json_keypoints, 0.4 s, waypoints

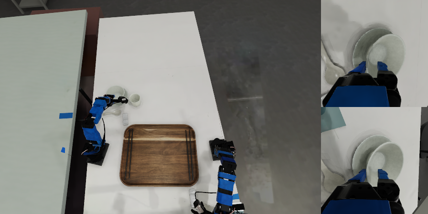R -340 -224 62, -54 13 -83, -81 20 55, 22. L 307 264 61, 52 -7 -85, 84 -13 52, 21. Camera -197 -26 912, 46 1 -89, -2 -100 -2
{"right": {"points": [-275.1, -239.6, 162.5, -322.7, -227.7, 51.0, -356.3, -219.5, 74.0]}, "left": {"points": [244.9, 272.6, 163.3, 324.5, 261.9, 71.9, 290.1, 267.1, 50.5]}}

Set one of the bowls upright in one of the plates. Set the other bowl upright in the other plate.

{"right": {"points": [-271.9, -241.6, 152.8, -319.5, -229.7, 41.3, -353.4, -221.4, 64.6]}, "left": {"points": [240.3, 274.0, 154.9, 320.1, 263.3, 63.5, 284.7, 268.6, 41.6]}}
